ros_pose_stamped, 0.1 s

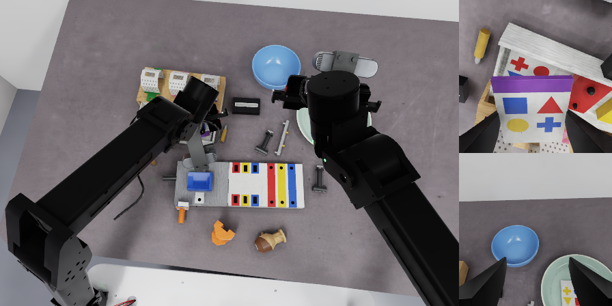R 455 -133 285, 87 -3 -50, -4 -100 -1, 56. L 435 116 85, 41 1 -91, -31 94 -13, 55. Camera 144 5 763, 31 3 -95, 9 -100 0
right_pose: {position: {x: 0.4551, y: -0.1327, z: 0.2846}, orientation: {x: 0.865, y: -0.021, z: 0.502, w: 0.006}}
right_gripper: {position: 0.0560}
left_pose: {position: {x: 0.4347, y: 0.1163, z: 0.0848}, orientation: {x: -0.167, y: 0.963, z: -0.031, w: 0.209}}
left_gripper: {position: 0.0551}

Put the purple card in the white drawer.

right_pose: {position: {x: 0.4552, y: -0.1328, z: 0.2845}, orientation: {x: 0.865, y: -0.021, z: 0.502, w: 0.006}}
right_gripper: {position: 0.0563}
left_pose: {position: {x: 0.4373, y: 0.1153, z: 0.0782}, orientation: {x: -0.077, y: 0.982, z: -0.013, w: 0.171}}
left_gripper: {position: 0.0138}
